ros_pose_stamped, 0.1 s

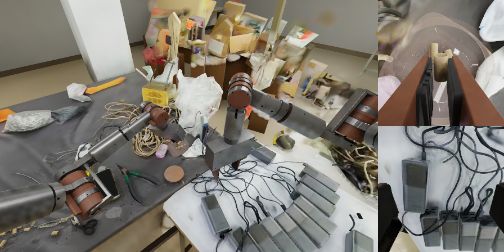R 520 -125 178, 0 0 -100, 44 -90 0, 72. L 783 62 68, 33 -30 -90, -42 -90 14, 10. Base. Camera 152 0 691, 76 -1 -65, -2 -100 -1
right_pose: {position: {x: 0.5201, y: -0.1246, z: 0.1780}, orientation: {x: -0.975, y: -0.224, z: 0.002, w: 0.000}}
right_gripper: {position: 0.0720}
left_pose: {position: {x: 0.7826, y: 0.0617, z: 0.0684}, orientation: {x: 0.954, y: -0.196, z: 0.197, w: 0.114}}
left_gripper: {position: 0.0101}
base: {forward: 0.0000, left: 0.0000, turn_left: 0.000}

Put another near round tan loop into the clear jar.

right_pose: {position: {x: 0.5201, y: -0.1247, z: 0.1780}, orientation: {x: -0.975, y: -0.224, z: 0.003, w: 0.000}}
left_pose: {position: {x: 0.7865, y: 0.0584, z: 0.0575}, orientation: {x: 0.954, y: -0.196, z: 0.197, w: 0.114}}
left_gripper: {position: 0.0000}
